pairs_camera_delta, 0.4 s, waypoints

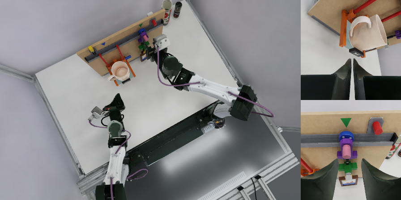R -2 -268 706, -46 -88 11, 89 -46 6, 42. L -177 -23 805, -29 -93 23, 53 -36 -77, 3. Camera 958, 1 -12 -99

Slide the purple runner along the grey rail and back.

R: position x=-16 y=-20 z=+2 rotation rx=-0.3 ry=+0.0 rz=-1.0 grip=+1 | L: position x=+0 y=+0 z=-1 rotation rx=-0.2 ry=-0.2 rz=+0.2
